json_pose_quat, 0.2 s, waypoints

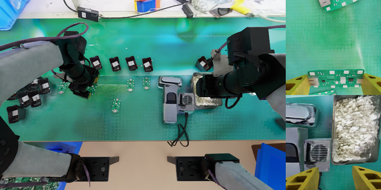R 251 -225 154, 32 0 -95, 0 -100 0, 41. L 308 214 63, 5 -1 -100, 95 -31 5, 60. Camera 57 -3 561, 40 0 -92, 0 -100 0
{"right": {"position": [0.251, -0.225, 0.154], "rotation": [0.001, 0.986, 0.000, 0.165], "gripper": 0.041}, "left": {"position": [0.308, 0.214, 0.063], "rotation": [0.017, 0.808, 0.589, 0.019], "gripper": 0.060}}

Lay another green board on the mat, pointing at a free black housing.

{"right": {"rotation": [0.001, 0.986, 0.000, 0.164]}, "left": {"position": [0.335, 0.225, 0.052], "rotation": [0.036, 0.711, 0.702, 0.027], "gripper": 0.053}}
